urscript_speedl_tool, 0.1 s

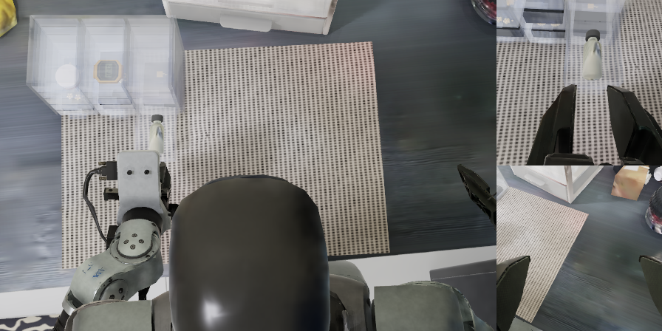R 277 801 160, -39 58 72, 89 4 45, 82. L -128 964 173, 0 67 74, 100 0 0, 23. Camera 1043, 0 98 18, 100 0 0

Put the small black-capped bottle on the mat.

speedl(in_tool([0.000, 0.000, 0.000, 0.00, 0.00, 0.00]), a=5) # right
rq_move(0) # right
speedl(in_tool([0.052, 0.000, 0.026, -0.02, -0.06, 0.00]), a=5) # left
rq_move(185) # left
